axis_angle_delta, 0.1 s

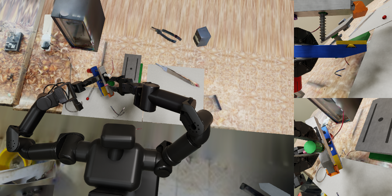R 388 102 230, 26 69 -68, -90 -8 -42, 29. L 447 215 134, 67 -63 -39, 21 67 -72, 26. Camera -20 -146 1445, 28 3 -96, 13 -99 0

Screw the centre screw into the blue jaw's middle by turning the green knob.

right position: 0.4 -0.1 -0.4; rotation: 0.36 0.76 0.55 1.8; gripper: 0.0
left rotation: 0.36 0.63 -0.68 0.1; gripper: 0.0
